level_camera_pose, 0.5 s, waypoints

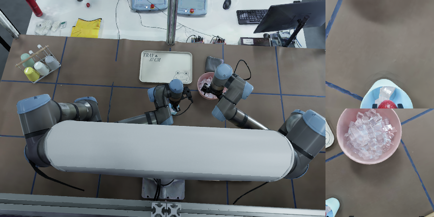R 298 1356 590, 0 100 0, 88 0 -48, 88. L 86 1538 603, 0 100 0, 36 0 -93, 30. Camera 1633, 1 93 36, 100 -1 0
R575839397500600500588500452088 L521884401500600500536500407030

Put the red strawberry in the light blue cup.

L521888401500600500536500407000
